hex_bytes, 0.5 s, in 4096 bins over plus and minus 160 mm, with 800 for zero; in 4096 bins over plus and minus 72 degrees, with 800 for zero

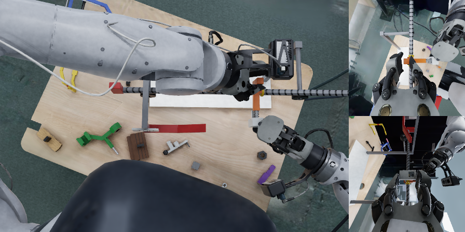R 188 749 95, -86 0 50, -1 -100 -1, 44. L 180 704 186, 70 71 7, 1 8 -100, 14. Camera 1092, 0 99 16, 100 0 0

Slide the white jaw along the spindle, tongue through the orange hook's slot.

7B180182B800800800FFF800800800800800800FFF
